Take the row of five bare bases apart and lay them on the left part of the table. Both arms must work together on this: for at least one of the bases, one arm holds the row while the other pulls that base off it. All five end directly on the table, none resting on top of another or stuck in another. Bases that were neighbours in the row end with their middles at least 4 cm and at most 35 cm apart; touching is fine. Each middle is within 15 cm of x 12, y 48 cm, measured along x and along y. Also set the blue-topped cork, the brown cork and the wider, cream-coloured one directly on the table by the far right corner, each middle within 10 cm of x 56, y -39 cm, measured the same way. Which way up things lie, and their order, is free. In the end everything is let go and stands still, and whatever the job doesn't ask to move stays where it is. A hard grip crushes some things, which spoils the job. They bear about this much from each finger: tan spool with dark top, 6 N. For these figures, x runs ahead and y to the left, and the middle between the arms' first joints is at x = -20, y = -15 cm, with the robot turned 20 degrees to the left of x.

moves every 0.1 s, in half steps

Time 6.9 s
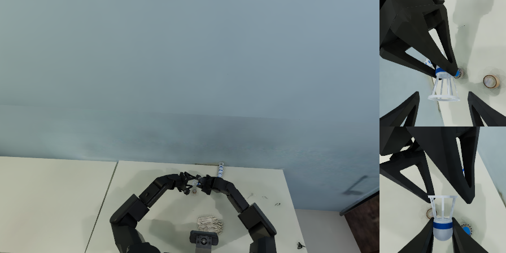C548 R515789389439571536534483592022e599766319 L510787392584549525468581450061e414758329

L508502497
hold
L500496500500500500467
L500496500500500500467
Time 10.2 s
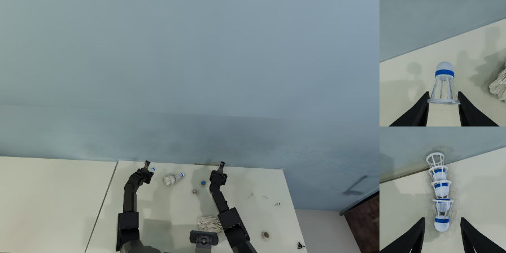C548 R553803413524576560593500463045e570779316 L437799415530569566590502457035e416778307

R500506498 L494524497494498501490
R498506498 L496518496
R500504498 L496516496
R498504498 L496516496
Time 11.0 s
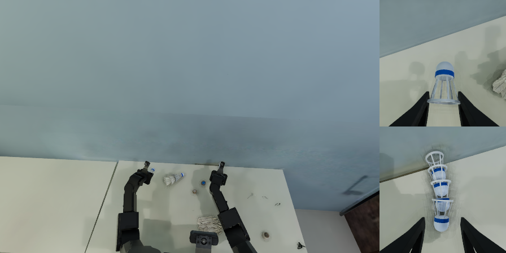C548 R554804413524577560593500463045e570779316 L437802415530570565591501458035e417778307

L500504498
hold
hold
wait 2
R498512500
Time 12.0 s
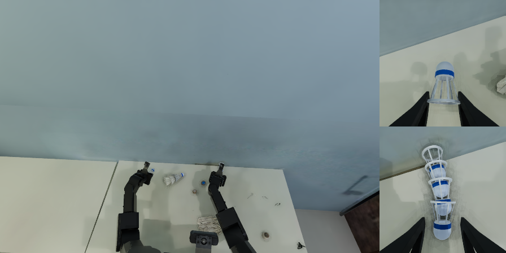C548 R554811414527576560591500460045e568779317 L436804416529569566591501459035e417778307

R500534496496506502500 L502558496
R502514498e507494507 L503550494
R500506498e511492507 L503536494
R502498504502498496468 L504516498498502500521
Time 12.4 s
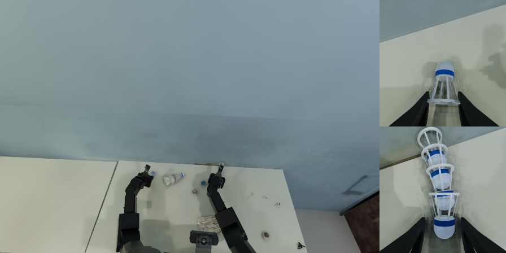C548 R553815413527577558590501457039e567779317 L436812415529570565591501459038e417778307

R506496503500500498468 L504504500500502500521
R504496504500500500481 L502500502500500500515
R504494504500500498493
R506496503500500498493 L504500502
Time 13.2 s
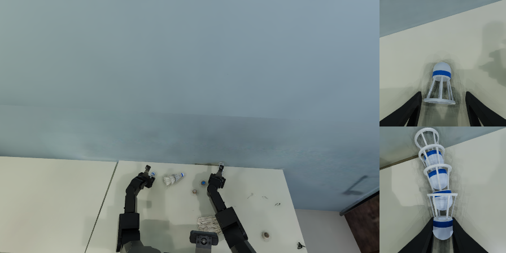C548 R553814413528577557590499457021e568779317 L436813414529572563591500458055e417778307

R476492456 L508412503506506501500
R467502439 L514368505510514505500
R467466443500494502490 L534372501520534516507
R470424456502490502490e536500495 L546390500525552528507
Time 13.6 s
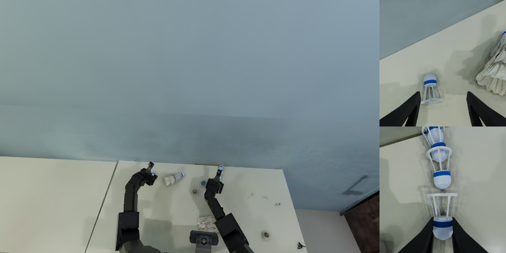C548 R548811402527579555591498458021e570783311 L444798412535573559581507442059e415776308

R464406475508464497490e562492499 L555428489525560532500
R450408484509436493490 L565452486527564530500
R444434483510426495490 L563466482529562530500
R442454483512422495490 L563462484532562525500
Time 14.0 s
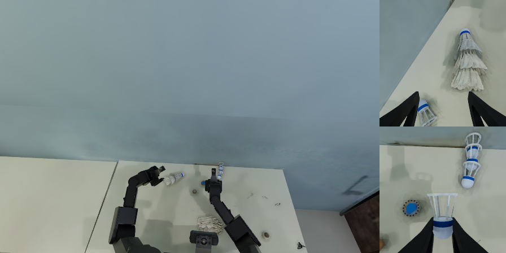C548 R538799398502577563600495502021e584780310 L458792408547571552543533416061e410769314

R446468479509422493490 L565460482536562521500
R448466480511422493490 L567458482538562517500
R448464484512422495490 L570460478539562513500
R450466484512424495490 L570460478541562510500
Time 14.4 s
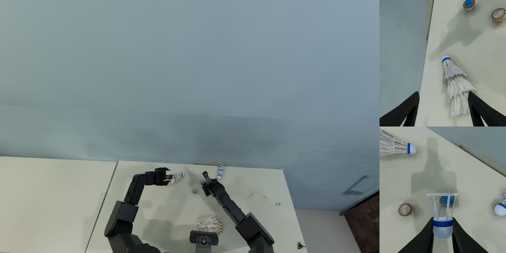C548 R526794393467574558581490558021e597773312 L473788404563563545501557418061e407762319

R455472486512428495490 L572462476541562504500
R457480486510430497490 L570466474538562501500
R469490493506446495490e511460535 L574476469534554499500
R480496500504460496490e501468532 L577486467530546497500
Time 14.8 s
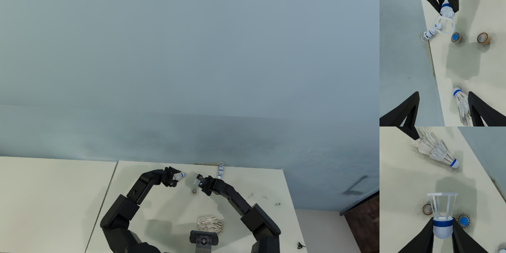C548 R517790389444572541544484588021e603763319 L488784400579552532473577442061e405754325

R480498498502472502490 L581496465518532496500
R488498501502484500490 L577502467508516497500
R492498499500492500490 L568494474506510495500
R494500499 L546494478504508496500
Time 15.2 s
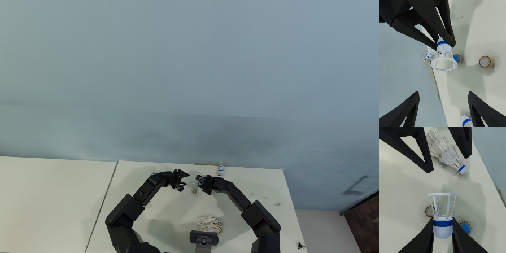C548 R516790389440571536535482592021e603760322 L500785396583549525468580449061e409756328

R492498499 L519494488
R492498499 L507496491
R494496499 L507494491
R494498499 L507494491
R496498498 L507494491
R496498498 L507494491
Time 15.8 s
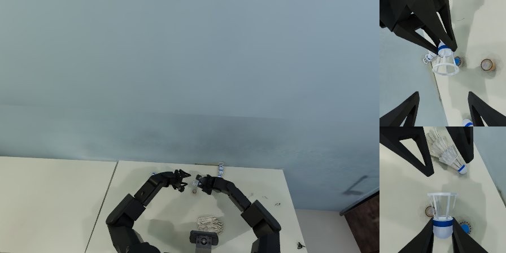C548 R516790389440572536534483592021e603760322 L502785395584549525468581450061e410756328

R496498498 L505496493
R496498498 L502498496
R496498498
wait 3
L512504497
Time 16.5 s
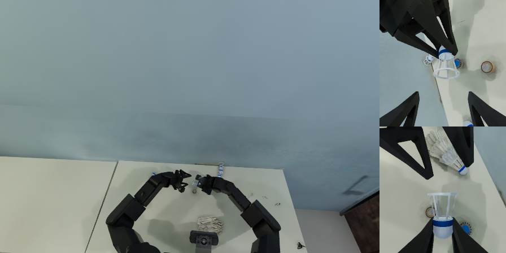C548 R515789389440571536534483592021e603760322 L502784394584549525468581451061e410757328

L524508494
L537512487
L543514486
L533510489
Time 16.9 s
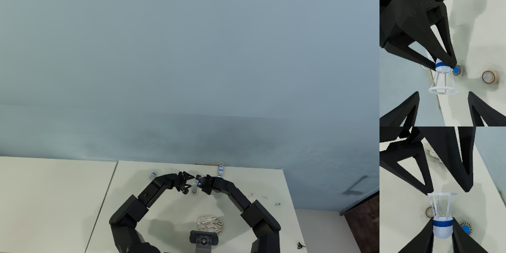C548 R515789389440571536534483592021e603760322 L508787392584549525468581450061e413759328

L522506494
L510502499
L504500500
L504500500500500500467
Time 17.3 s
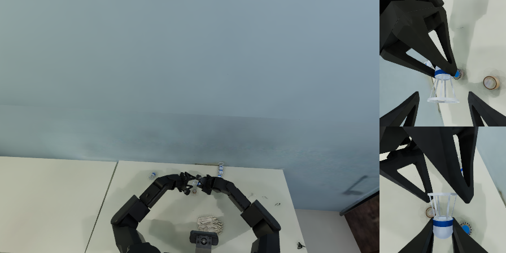C548 R515789389440571536534483592021e603760322 L510787392584549525468581450061e414760329

L502500500500500500467
L502500500500500500480
L502500500500500500493
L504500500500500500493
L504500500500500500493
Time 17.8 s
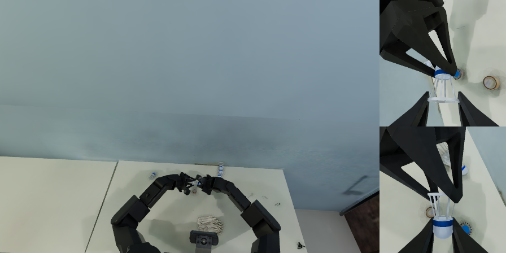C548 R515789389440571536534483592021e603760322 L510787392584549525468581450036e414760329

R502500500500500500526
R502500500500500500526
R518504496500502500519 L484498505
R534506493 L461496511
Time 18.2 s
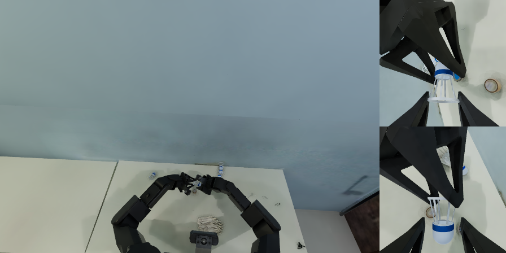C548 R516789389439571536534483592045e604760321 L511787391585548523468581451036e414760328

R566512500498522500500 L418496525494486505490
R593520510494542501500 L375498537489474509490
R584522523490558503500 L368494532481456510490
R565516536490568503500 L379498519471444511490
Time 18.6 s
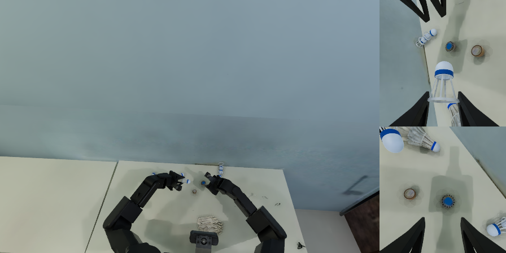C548 R532792394455574551564486576045e608764315 L490788396574557535476571434036e407758323

R546502546494570505500 L402496503470446501490
R536500543495570508500 L402492507472444498490
R540506543495570510500 L400492509471440494490
R548512544493572509500 L408492508471442489490
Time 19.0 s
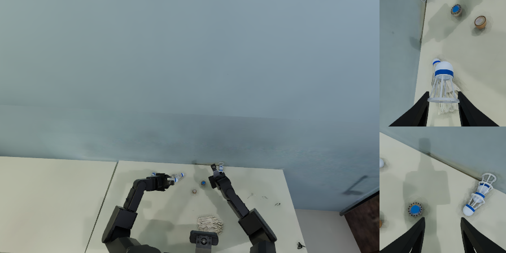C548 R541791405484573566594491533045e597771314 L471788395557567548508554416036e405766311

R552518548491572509500e421530513 L408500506470442483490
R551520550493572509500e416520523 L399506511470438483490
R550528548493570511500 L394514507470438481490
R550534546495564508500 L398512505472440476490
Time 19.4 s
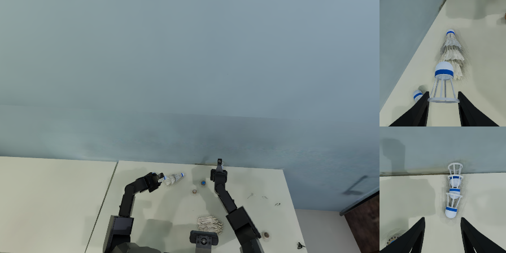C548 R551794414512576564599498483045e582774319 L454787396545570556550532419036e406773302

R546540538496548504500 L398510503476438474490
R530560523494530503500 L398510503478438474490
R522562504494518501500 L410520500483444469490
R516550497494508501500 L416528503489446471490
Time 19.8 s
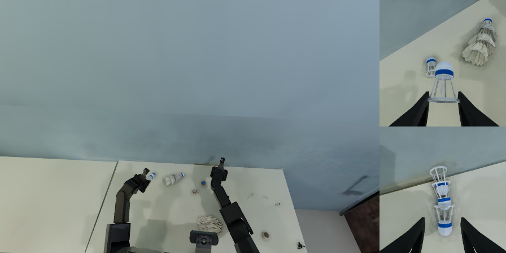C548 R555801419523576561594499465045e574773322 L435789397532571563583510446036e407777294

R510528495 L440556499490462479490
R507516493 L464576497493480487490
R507512493 L478568498493490493490
R506512495 L482552498494494497490
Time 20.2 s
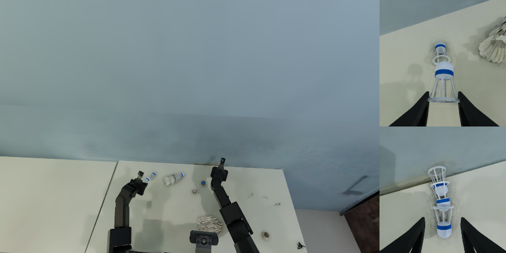C548 R555802420523576561594499465045e574773322 L430800397530570565590502456036e410780290

R505512493 L484526501
R507512493 L490514499
R505510493 L492508499
R503510494 L492508499
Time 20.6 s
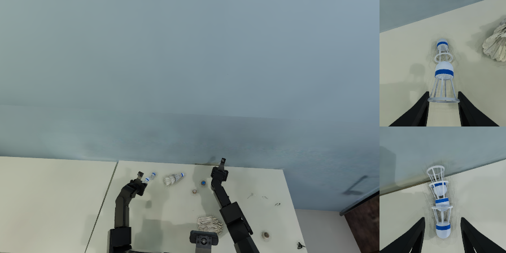C548 R556803419523576561593500464045e574774322 L429801397530570565590502457036e410780289

R504508496 L492508501
R502504500 L492508501
L492506499
L494502501
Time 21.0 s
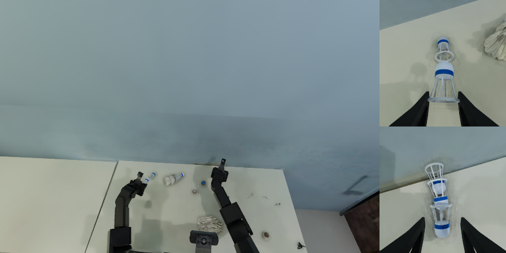C548 R556804419524577560593500464045e574774322 L429802397530571564590501457036e410780289

L496500500
hold
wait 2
R498510498
R498522496500496500500
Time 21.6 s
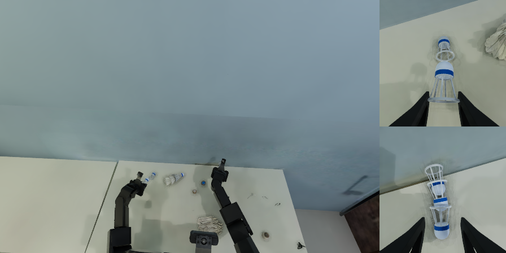C548 R556804419524576561593500464045e574774322 L428802397530571564590501457036e410780289

R495544490498494502500 L498512500
R497558486498494500500 L498524500
R501550486496496500500 L498544498
R499534488496496500500 L504558496
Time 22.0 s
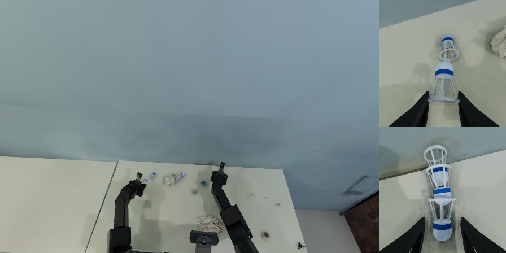C548 R555812418521576561595500468045e574777319 L427805398529569566591502458036e410780289

R500512496 L507552493
R502504498 L513540493
R502504498498500500468 L512520497498502500521
R502504498498500500468 L510510497498502500521
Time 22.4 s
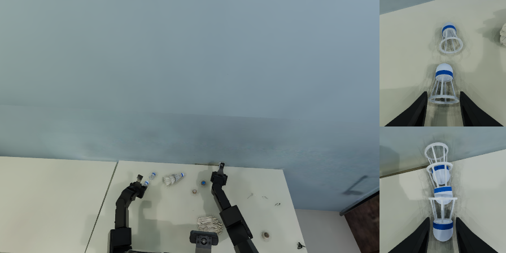C548 R555813418520576561595500469033e574777319 L426811397529570565591501459040e410781289

R502504500500500500481 L510506497498502500515
R500502500500500500492 L510506497
R500504498498500500492 L512506499
R502502498500500500492 L512504499
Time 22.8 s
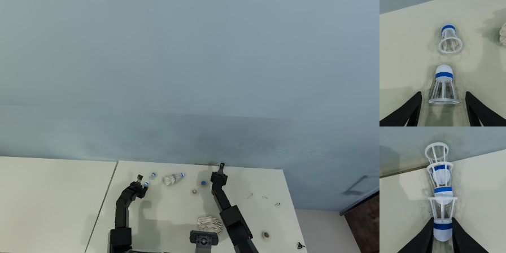C548 R555813418520576562595500469022e574777318 L427812397529570565591501458055e410781289

L508504499
R495502484 L504484500
R489500469 L502464500
R482502449 L512414505506508501500
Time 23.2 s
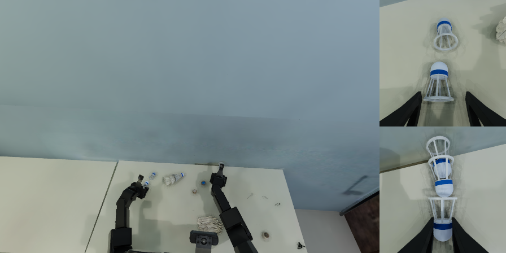C548 R553813414519577561595501469022e574779316 L429811395530573561590498457055e410781289

R481498441e517524462 L519368508511516507500
R479460448502494498490e528512475 L539376513518536521507
R478426460502490496490 L556390523527554532507
R464404473508468495490 L576434515525562532500
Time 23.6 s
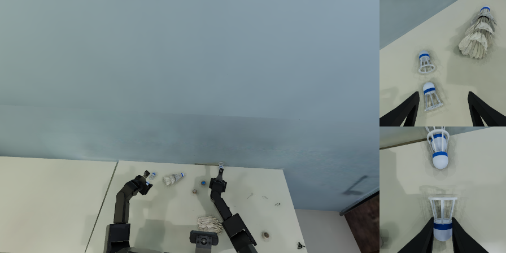C548 R550808403517579558596499473022e579781311 L439794396538572557573514433061e406776295

R442398481512444495490 L581460511527562532500
R440424479513430493490 L577468507529560528500
R438448481513424491490 L579464509530562523500
R440460479513426491490 L575462511534560521500
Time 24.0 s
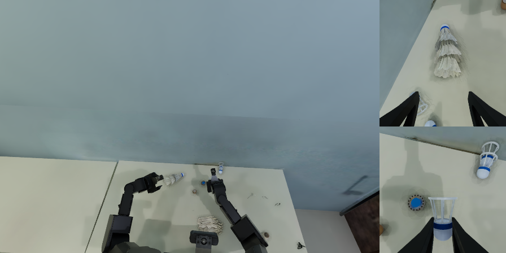C548 R539799398492577563599496516022e590779309 L455792396549571551537536415061e405771304

R440462479513426491490 L579460511538560517500
R440456485515424493490 L583462505537562513500
R443454487515424493490 L585460503539562509500
R451464488513432493490e527452538 L581460503541560504500
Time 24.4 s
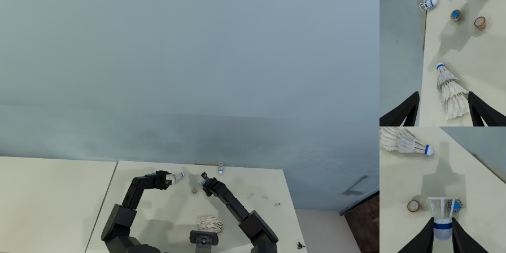C548 R523793392456573553569489572022e601770313 L475787398568560542493563423061e404763316

R455472490512436495490e516452543 L578466499538560503500
R463484493508448495490 L584478493534556499500
R478486500507460493490 L585486490530548495500
R486488503506474495490 L579504485516528499500
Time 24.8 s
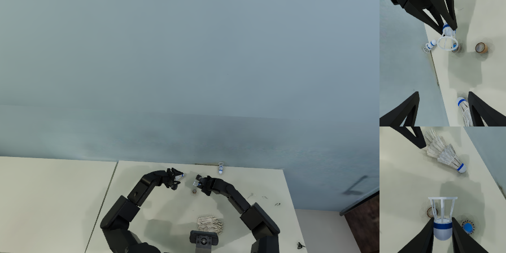C548 R515790389440571537539485591022e602763320 L492783397582550528470579447061e405755324

R494492505504484496490 L577516481506514499500
R496494502504492498490 L563504482504508498500
R501494506 L537502487
R500494504 L516494495
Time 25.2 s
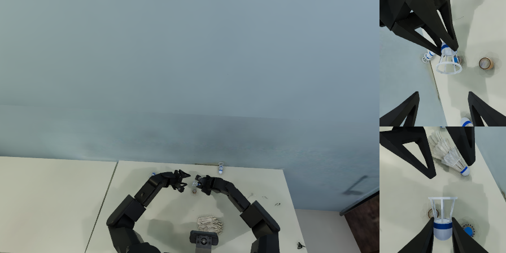C548 R514790389439571535535484593022e602761322 L501786395583549526468580450061e410758327

R500494504 L512490495
R500494504 L507490493
R500494504 L508490495
R500494504 L506490495
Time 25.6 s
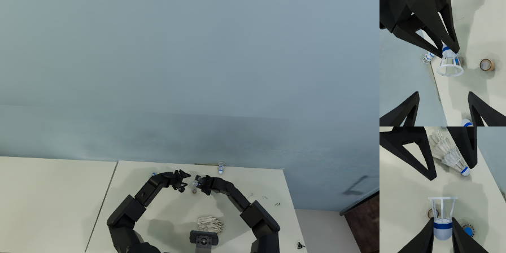C548 R514790389439571535534484593022e602761322 L502785395583549525468580450061e410758327

R502494502 L506492495
L504494498
hold
hold
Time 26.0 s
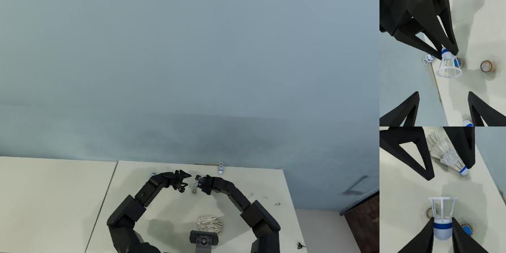C548 R515790389439571535534483593022e603760322 L502785394584549525468581451061e411758327

hold
L512506497
L526512494
L539518489
L543524486
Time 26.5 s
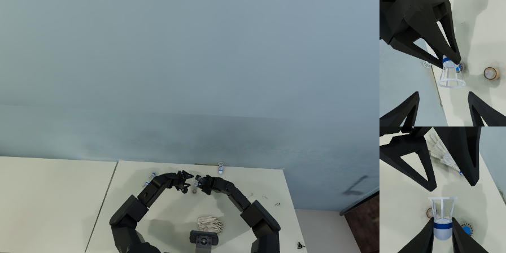C548 R515790389439571535534483593022e603760322 L506786394583549526468581451061e413759328

L529524487
L517520492
L504514500
L500510500
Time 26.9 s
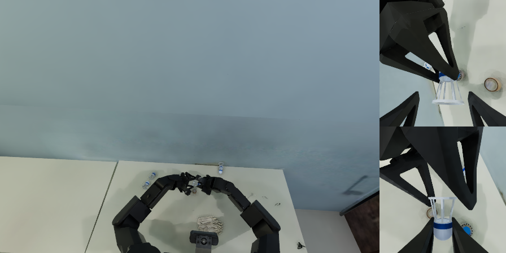C548 R515790389439571535534483593022e603760322 L511788392584548525468581451061e416761328

L498510500498498500467
L498512500498498500467
L498510500498500500480
L498506502498500500493
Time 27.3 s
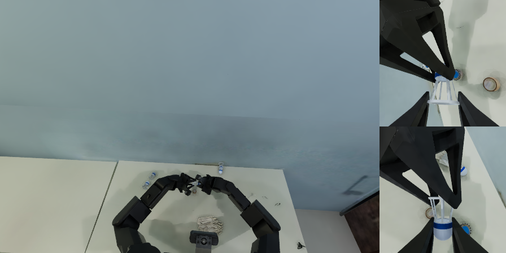C548 R515789389440571536534483592022e603760322 L511788392584549525468581451036e416762328

L498504502500500500493
L498504502500500500493
R500502498498500500526 L498504502
R500502498498500500526 L498504502
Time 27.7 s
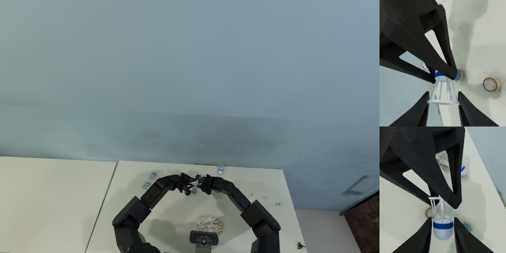C548 R515789389440571536534483592036e603760322 L511789392584549525468581451036e416762328

R514504495498500500518 L483502508
R529508491498502500500 L465500513
R565510504498520500500 L422498525494488505490
R585518513494536501500 L379498537491478509490
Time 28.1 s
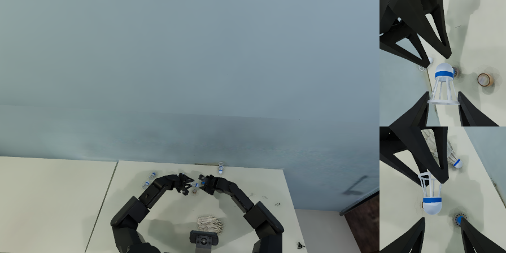C548 R520790390441572538538482591045e606760320 L508789392584549523467580449036e414761327

R579516529492554503500 L363492540483462508490
R564508549492566505500 L371494535477450508490
R547500554493566507500 L387496520474450504490
R535498553493564509500 L391494514472450500490
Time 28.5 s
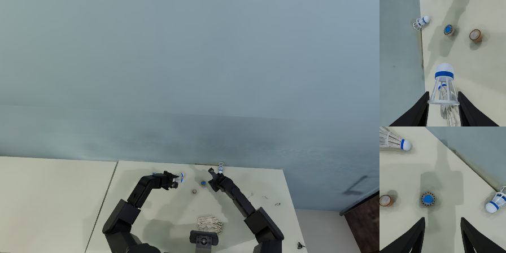C548 R538792401467574558578488561045e605766314 L482790398569560539486565425036e406761319

R539502555495566510500 L385488522474448498490
R547510556493568511500 L386488524476446496490
R551520556491568511500 L386496524473444490490
R549520558491568511500e422518527 L395502519473446484490
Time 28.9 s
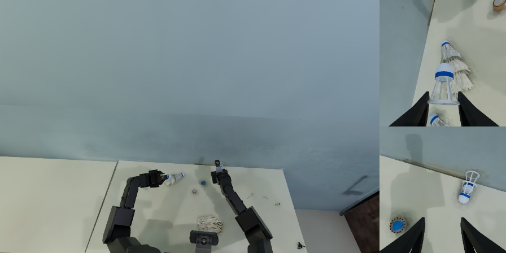C548 R548793412494574567599494516045e594771317 L460788402554568550518549415036e405766312

R547522556493564511500e420510531 L395504519472446482490
R543522556495560512500 L391502518474446482490
R536538543495542507500 L389504518476444480490
R527554528494526505500 L393504515478446476490
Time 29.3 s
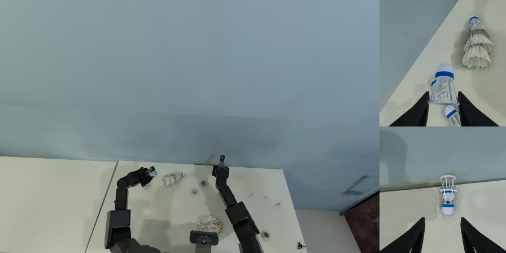C548 R555797422513575565598499481045e581772322 L440788406543571556556528422036e406770308

R517556509494516503500 L391506514480446476490
R510546499494508503500 L387504514484444475490
R502524498 L395514511488448475490
R500512498 L402526509490452475490
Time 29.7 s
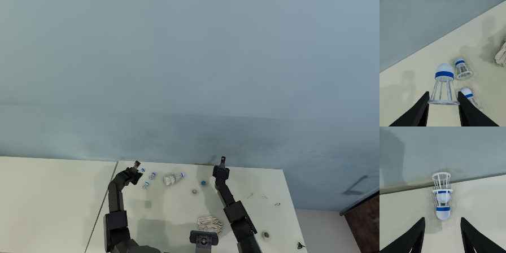C548 R557803423516576563597499477045e579772323 L422789409534571562582511444036e406771305

R498508498 L430550502492468481490
R498506498 L460568500495482488490
R498506498 L478564496494490497490
R500506498 L493544495496496496490
